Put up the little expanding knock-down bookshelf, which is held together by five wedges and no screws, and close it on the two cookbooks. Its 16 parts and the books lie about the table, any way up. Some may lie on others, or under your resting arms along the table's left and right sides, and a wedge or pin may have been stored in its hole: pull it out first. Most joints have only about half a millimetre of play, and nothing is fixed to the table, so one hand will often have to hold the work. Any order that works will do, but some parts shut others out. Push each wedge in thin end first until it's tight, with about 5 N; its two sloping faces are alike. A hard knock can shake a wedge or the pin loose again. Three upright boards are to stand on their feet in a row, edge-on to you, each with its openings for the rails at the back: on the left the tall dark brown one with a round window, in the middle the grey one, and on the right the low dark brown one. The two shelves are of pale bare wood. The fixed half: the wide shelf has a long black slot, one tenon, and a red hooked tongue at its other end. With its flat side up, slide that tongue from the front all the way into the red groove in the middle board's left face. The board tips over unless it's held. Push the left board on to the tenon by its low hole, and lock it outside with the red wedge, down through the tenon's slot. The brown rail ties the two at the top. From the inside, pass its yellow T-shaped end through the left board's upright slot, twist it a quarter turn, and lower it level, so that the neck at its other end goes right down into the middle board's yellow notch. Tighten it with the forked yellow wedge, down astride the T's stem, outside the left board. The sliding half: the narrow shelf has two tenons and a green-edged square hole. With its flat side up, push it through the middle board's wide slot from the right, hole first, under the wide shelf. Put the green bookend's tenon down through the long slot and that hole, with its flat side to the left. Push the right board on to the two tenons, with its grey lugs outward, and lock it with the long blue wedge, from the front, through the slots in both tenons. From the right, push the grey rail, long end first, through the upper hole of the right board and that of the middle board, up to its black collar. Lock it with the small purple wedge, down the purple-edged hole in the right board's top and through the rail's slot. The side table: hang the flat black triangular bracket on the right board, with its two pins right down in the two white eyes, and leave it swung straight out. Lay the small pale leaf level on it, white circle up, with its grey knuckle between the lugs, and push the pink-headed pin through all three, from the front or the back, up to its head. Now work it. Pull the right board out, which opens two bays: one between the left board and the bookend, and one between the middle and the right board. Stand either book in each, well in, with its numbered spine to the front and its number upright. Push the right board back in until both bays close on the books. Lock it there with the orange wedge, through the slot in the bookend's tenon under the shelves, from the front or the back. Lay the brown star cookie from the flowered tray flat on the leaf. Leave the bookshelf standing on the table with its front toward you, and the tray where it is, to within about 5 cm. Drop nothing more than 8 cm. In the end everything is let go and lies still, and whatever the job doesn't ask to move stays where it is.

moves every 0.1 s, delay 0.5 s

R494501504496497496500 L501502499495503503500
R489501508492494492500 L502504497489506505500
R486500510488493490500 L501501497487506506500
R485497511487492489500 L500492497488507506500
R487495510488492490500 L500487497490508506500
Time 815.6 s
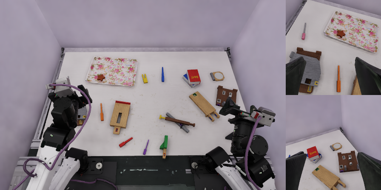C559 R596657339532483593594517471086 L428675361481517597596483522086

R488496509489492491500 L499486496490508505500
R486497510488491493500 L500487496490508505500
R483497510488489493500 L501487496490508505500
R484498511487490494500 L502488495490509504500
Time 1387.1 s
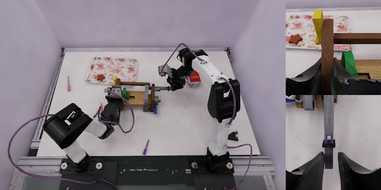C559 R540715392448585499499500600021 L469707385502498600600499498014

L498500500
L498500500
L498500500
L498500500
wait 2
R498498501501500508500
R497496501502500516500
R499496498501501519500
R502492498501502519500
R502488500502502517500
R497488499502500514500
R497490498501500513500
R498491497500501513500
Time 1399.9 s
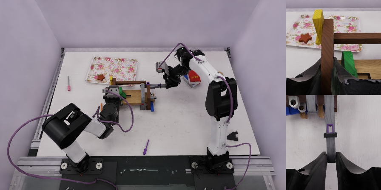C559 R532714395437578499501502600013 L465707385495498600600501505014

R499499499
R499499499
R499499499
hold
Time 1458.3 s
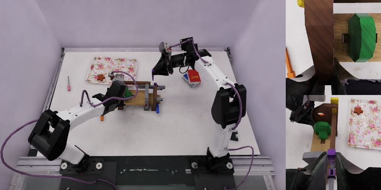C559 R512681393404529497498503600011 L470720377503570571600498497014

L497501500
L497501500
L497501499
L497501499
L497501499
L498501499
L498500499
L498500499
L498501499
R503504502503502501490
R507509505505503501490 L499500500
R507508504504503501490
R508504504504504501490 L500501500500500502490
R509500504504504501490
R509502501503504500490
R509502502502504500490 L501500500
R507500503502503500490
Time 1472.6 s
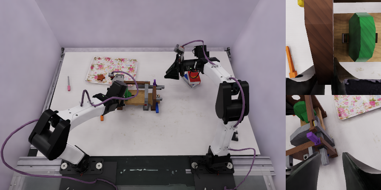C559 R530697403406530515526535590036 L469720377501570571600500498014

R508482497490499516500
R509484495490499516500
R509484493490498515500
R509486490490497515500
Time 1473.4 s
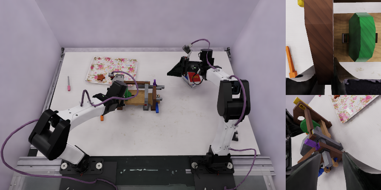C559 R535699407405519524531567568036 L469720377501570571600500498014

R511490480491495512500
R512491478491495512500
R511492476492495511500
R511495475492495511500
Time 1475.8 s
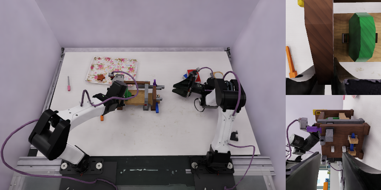C559 R542715394405501531500600499036 L469720377501570571600500498014

R497495494501495500500
R498496495501495500500
R500496497
R501496499
R501496500
R501497502
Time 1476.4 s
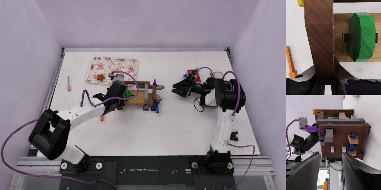C559 R541715393405501530500600499036 L469720377501570571600500498014

R501497502
R501497502
R501497502
R501497502
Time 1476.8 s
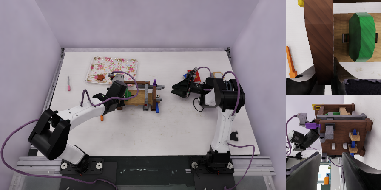C559 R541715392403501526500600498036 L469720377501570571600500498014

R501497502
R501497502
R501497502
R501497501
R491497505502502500500
R483497508502503500500
R484497509502503500500
R482497508
R486498508
R487499508
R492500507
R493500507500502500500
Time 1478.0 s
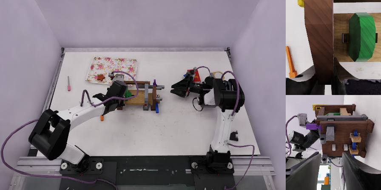C559 R538714392403501526500600498036 L469720377501570571600500498014

R492501505
R492501505
R491503504
R491503505
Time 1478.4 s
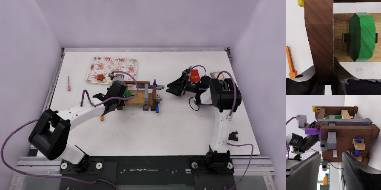C559 R534714393403500526500600500036 L469720377501570571600500498014

R492503505499501500500
R495504505
R498505505
R500506504497502500500
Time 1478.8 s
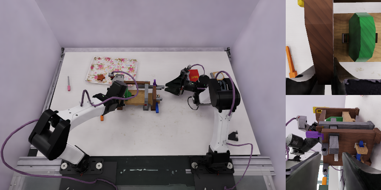C559 R531713394403500525500600501036 L469720377501570571600500498014

R500507503497502500500
R500507503497502500500
R500507503497502500500
R500507502497502500500
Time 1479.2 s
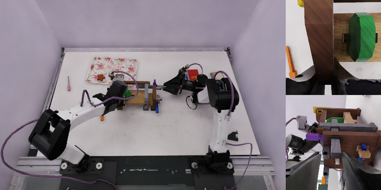C559 R529712394403499524500600502036 L469720377501570571600500498014

R500507501
R500506500
R500504499
R500502499
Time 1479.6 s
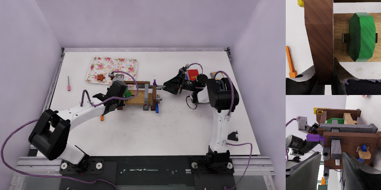C559 R529712395403499525500600502036 L469720377501570571600500498014

hold
hold
hold
hold
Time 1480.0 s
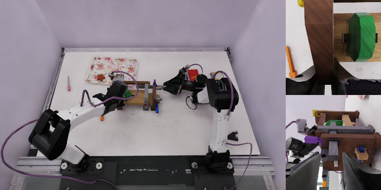C559 R529713395404500527500600500036 L469720377501570571600500498014

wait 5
R500501499500499500464
R500501498500499500464
R500500499500499500477
R500500499501499500486
R500500499501500500486
R500500499501500500486
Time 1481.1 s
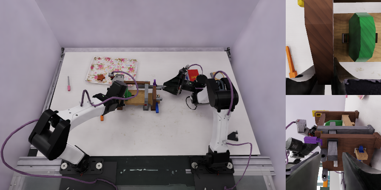C559 R529714395404500527500600499030 L469720377501570571600500498014

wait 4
R502500499 L496501500499498502490
R503500499 L491502499499497504490
R506500499 L492502499499497504490
R508500498500499500490 L492502499499498504490
R510500497 L492502499499498504490
R512500497 L492502499499497503490
R515500497 L492502499499497503490
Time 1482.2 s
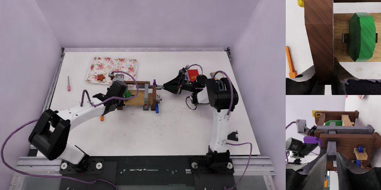C559 R529714395404500527500600499015 L469720377501570571600500498014

R516500498 L492502499499497503490
R517500498 L492502499499498504490
R516500498 L492502499499498504490
R516499498 L492502499499498503490
R516499499 L493502499499498503490
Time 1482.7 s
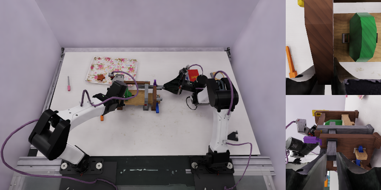C559 R530714395404500527500600500015 L469720377501570571600500498014

R516499499 L493502499499498503490
R516499499500500500490 L493502499499498503490
R513499499 L493502499499498503490
R509499500 L497501500500499502490
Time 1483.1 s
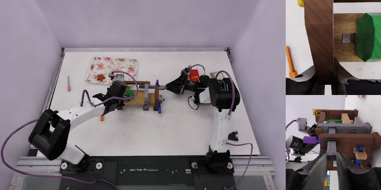C559 R533714395404500526500600499015 L469720377501570571600500498014

R505499500 L500500500500500500490
R503499500 L503499501
R503499500 L503499501
R503499500 L502499501
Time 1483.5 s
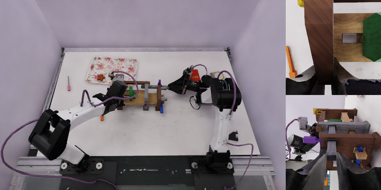C559 R536714395403500526499600499015 L469720377501570571600500498014

R503499500 L502500500
R504499500
R503499500 L502500500
R503499500
R503499500
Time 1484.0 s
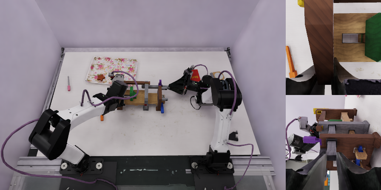C559 R536714395404500526499600499015 L469720377501570571600500499014

R503499500
R502499500
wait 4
R500499500500500500540
R500499499500500500540
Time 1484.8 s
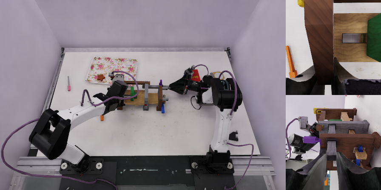C559 R537714395404500526499600499015 L469720377500570571600501499014

R502497496500499500540
R505495493500499500535
R509493489500500500531
R512489488501500500520
R517483484
R520479482502501500500
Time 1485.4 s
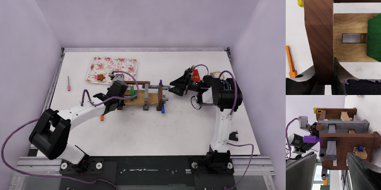C559 R537714395403500526500600499053 L469720377500570571600501499014

R525471480497503500500
R527465479492504501500
R529469492492509499500
R529477504493513497500
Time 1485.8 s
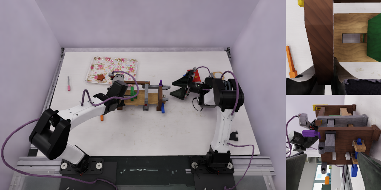C559 R540714392403500526499600497085 L469720377500570571600501499014

R527492516494516494500
R525503521494517493500
R525509525495518490500
R526509528497518488500
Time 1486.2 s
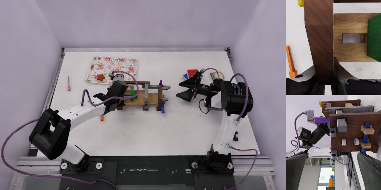C559 R549707386405501530499600494085 L469720377500570571600501499014

R527507529499517485500
R528505527500516484500
R528507524500515483500
R528508521499514482500
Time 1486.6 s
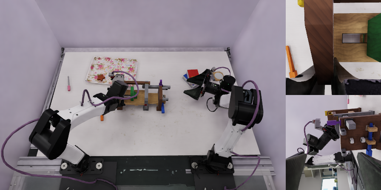C559 R557703389410506542501599489085 L469720377500570571600501499014

R529508517498512481500
R529507515497511480500
R530506511497509479500
R530506508496508479500
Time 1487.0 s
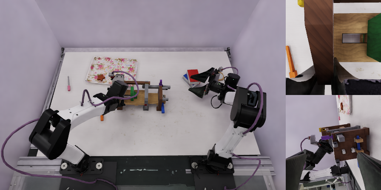C559 R566706397420518557510598484085 L469720377500570571600501499014

R530507503495507478500
R530506500495506478500
R530505496494504478500
R530504494494503478500
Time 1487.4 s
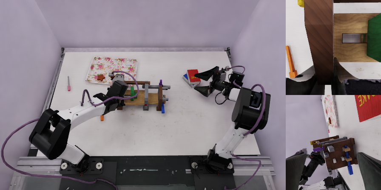C559 R573709400429530564521595478085 L469720377500570571600501499014

R530502491493501478500
R529502487492500478500
R528500483491498478500
R527499481491497478500
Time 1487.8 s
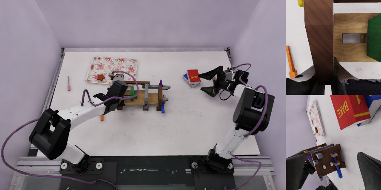C559 R581713402440545566534589471085 L469720377500570571600501499014

R527498477491496479500
R526497474490495479500
R525495471489493480500
R525493470489492480500
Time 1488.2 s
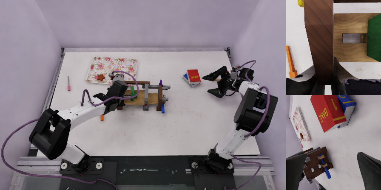C559 R591716399452561563549578462085 L469720377500570571600501499014

R524492468489491481500
R522493464488490482500
R522492460486488482500
R522490457486487483500
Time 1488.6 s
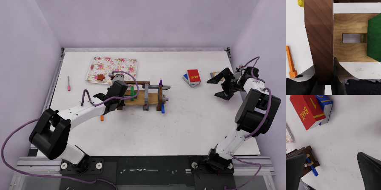C559 R597718394460572556560567457085 L469720377500570571600501499014

R522488453485485483500
R521488449483483483500
R520487445482481484500
R520486444481480485500
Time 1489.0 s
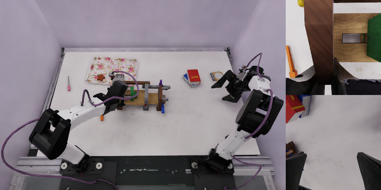C559 R604718387468583546572553454085 L469720377500570571600501499014

R515486454485484488500
R515487453484484489500
R515487451483483490500
R512487459486485492500
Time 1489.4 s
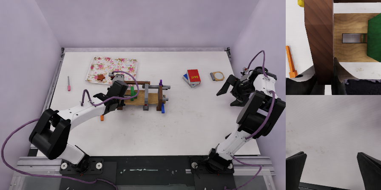C559 R610718376475592531582537457085 L469720377500570571600501499014

R513490456484485491500
R513493453483485491500
R509493461486488493500
R504502455484490494500
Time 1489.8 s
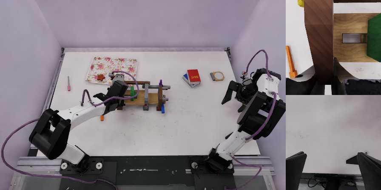C559 R615717365482597515591523464085 L469720377500570571600501499014

R498509454483492496500
R496512455482493497500
R496511463485494497500
R498508471489495496500
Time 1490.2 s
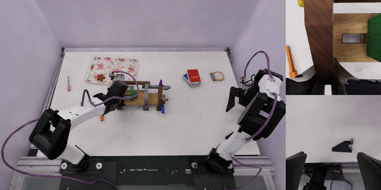C559 R619717355488599502595512473085 L469720377500570571600501499014

R497507475491496497500
R497504479492496497500
R498501483494496497500
R498500484494497497500
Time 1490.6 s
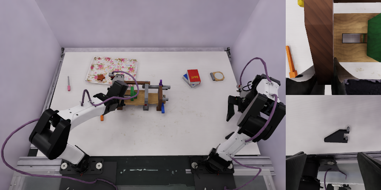C559 R619721345490599488597507476085 L469720377500570571600501499014

R497500485494497498500
R496499485494497498500
R496500485494497498500
R496499486494497498500
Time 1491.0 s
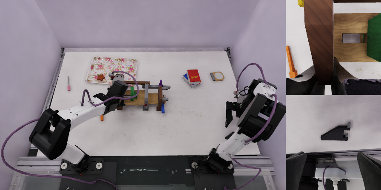C559 R618725339492598481597504477085 L469720377500570571600501499014

R497496488495497498500
R499494491496497498500
R499493491496498498500
R498494491496498499500
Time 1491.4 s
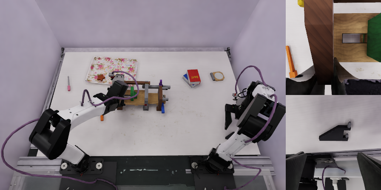C559 R617727337492597479597503477085 L469720377500570571600501499014

R498493491496498499500
R497494491496498499500
R497495492496498500500
R496497493496499501500
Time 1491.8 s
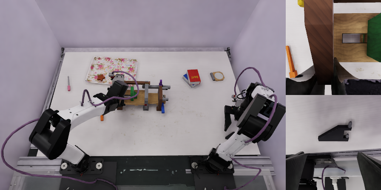C559 R617728336493597478597502477085 L469720377500570571600501499014

R497498495497499501500
R498500497
R499500499
hold
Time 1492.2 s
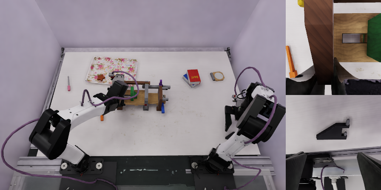C559 R617727335495597477598500478085 L469720377500570571600501499014

hold
hold
hold
hold
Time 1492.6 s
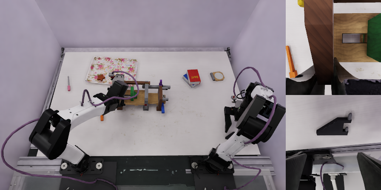C559 R617726334495596474598499479085 L469720377500570571600501499014

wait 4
R502512502502500500494
R504520503503499499494
R505526503504499498495
R504525503504498499500
R504522502503498499500
R503519501502499500500
R503516500
R503515500501499501500
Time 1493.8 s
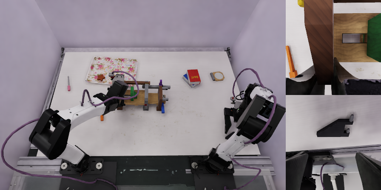C559 R616729333495596474598499479080 L469720377500570571600501499014

R503514500
R502514499500500501500
R502513499
R502511499
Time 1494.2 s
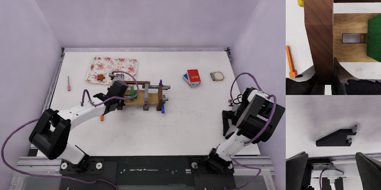C559 R616734332496597475598499480080 L469720377500570571600501499014

R503508501
R504506501
R504505501
R503505501
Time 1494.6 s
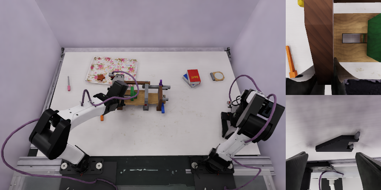C559 R615737331495597474598500481080 L469720377500570571600501499014

R503505501
R503504501
R502503500
hold
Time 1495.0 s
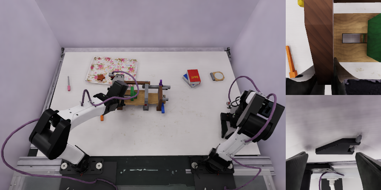C559 R615738331495597474598500481080 L469720377500570571600501499014

hold
hold
hold
R499500500500500500460
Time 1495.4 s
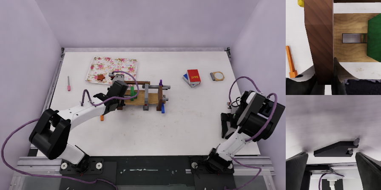C559 R616739331495597474598500480080 L469720377500570571600501499014

R499500500500500500460
R499500500500500500460
R499500500500500501460
R499500500500500501460
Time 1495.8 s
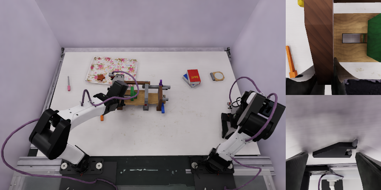C559 R616739331495597475598500480080 L469720377500570571600501499014

R499500500500500501460
hold
hold
hold
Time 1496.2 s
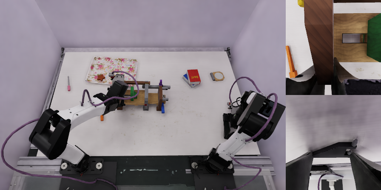C559 R616739331496597475598499481061 L469720377500570571600501499014

hold
L500500499500500499525
L500501499499500499525
L499499493499500500523
L504495488498502497500
L506491480498503496500
L505486474498502496500
L508479467500503495500
